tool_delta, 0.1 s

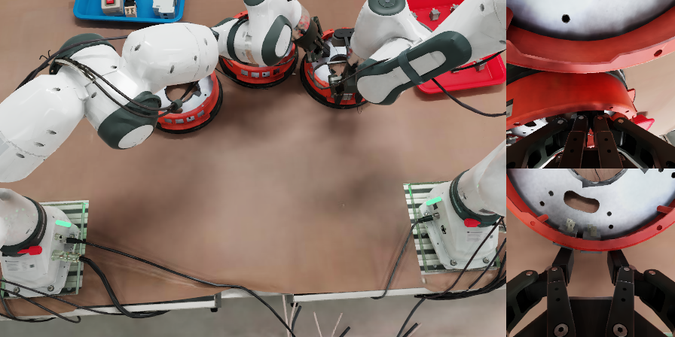R 253 1022 573, 0 100 0, 100 0 7, 42. L 201 1035 733, 54 83 16, 7 -24 97, 0. Camera 1085, 0 94 34, 100 0 0

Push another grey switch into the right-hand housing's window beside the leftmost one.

R497501500500500501499 L522484512504504500499
